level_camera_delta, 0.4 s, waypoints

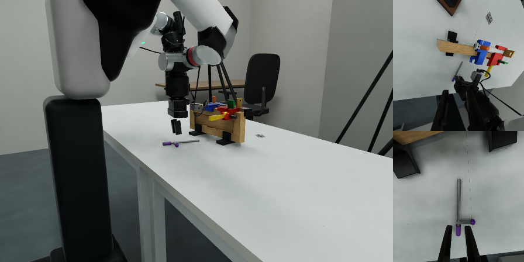R -77 273 1086, 15 99 5, 39 -2 -92, 22. L -60 94 1237, 39 90 -16, 74 -42 -53, 27. Camera 328, 0 25 97, 100 0 0

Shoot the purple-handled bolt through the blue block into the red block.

R504542500500501500499 L500500500500500500501
